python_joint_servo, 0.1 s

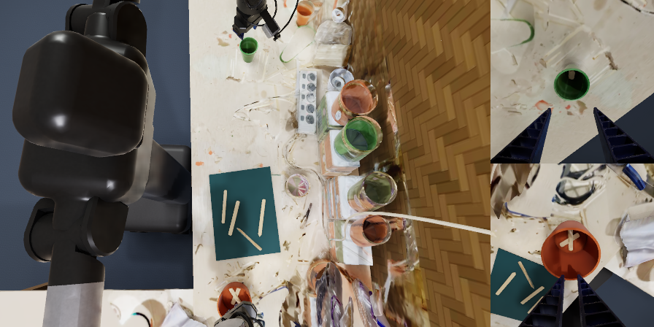R joints -28 -98 35 -103 -97 71 -22, 286 -435 168, 0 0 -100, -79 -62 0, 20. L joints -32 99 -42 -103 93 69 115, 295 450 162, 0 0 -100, -69 -72 0, 59. Camera 309 -190 1102, -1 19 -98, 100 4 0
right.servo_j([-0.496, -1.702, 0.612, -1.791, -1.697, 1.241, -0.380])
right.gripper.move(0.020)
left.servo_j([-0.560, 1.720, -0.727, -1.792, 1.628, 1.211, 2.007])
left.gripper.move(0.059)

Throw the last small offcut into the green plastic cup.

finish()
